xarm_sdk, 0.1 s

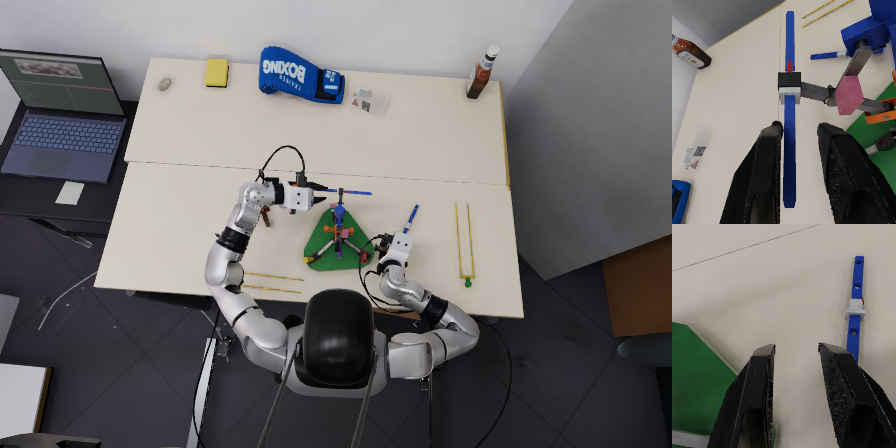R 309 -130 77, 85 -3 -53, -16 -97 -20, 25. L 369 58 221, 28 -85 -45, -85 -1 -52, 20. Camera -13 14 1079, 33 1 -94, 6 -100 1
right.set_servo_cartesian([309.0, -129.6, 77.3, -159.4, -55.7, -26.5])
right.set_gripper_position(260)
left.set_servo_cartesian([368.5, 57.7, 221.4, -130.8, -46.5, -129.6])
left.set_gripper_position(205)

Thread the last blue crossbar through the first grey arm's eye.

right.set_servo_cartesian([308.7, -152.9, 54.8, -173.0, -57.0, -23.7])
right.set_gripper_position(269)
left.set_servo_cartesian([371.3, 63.4, 224.3, -130.2, -46.7, -128.8])
